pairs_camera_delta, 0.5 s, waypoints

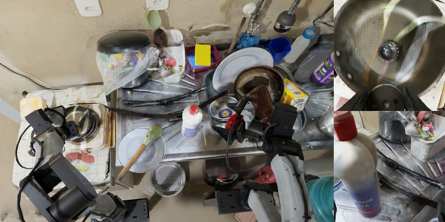R 190 20 746, -77 -34 54, 57 -75 33, 97. L -389 77 886, -13 -6 99, 94 -33 10, 34. Camera 884, -1 -40 -92

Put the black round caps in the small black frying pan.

R: position x=+0 y=+0 z=+0 grip=+1 | L: position x=-6 y=-37 z=-10 rotation rx=+4.3 ry=-2.7 rz=+0.6 grip=-3
